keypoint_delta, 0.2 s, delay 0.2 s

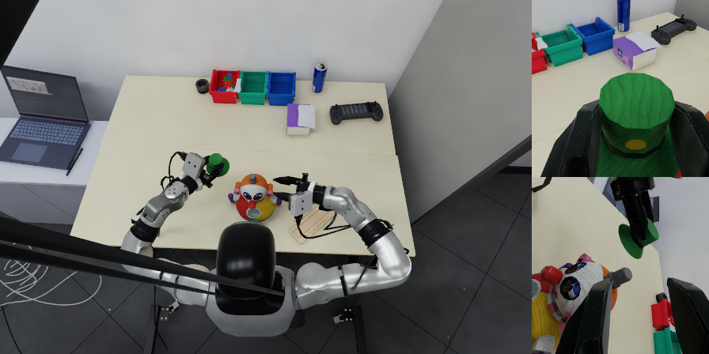R 15 744 361, -91 25 32, 1 -77 63, 35. L -166 794 471, 55 26 79, 82 2 -58, 40. Camera 1058, -2 88 47, 100 2 0

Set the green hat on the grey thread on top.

R499472507507518498514529521 L520460496502501488573503448
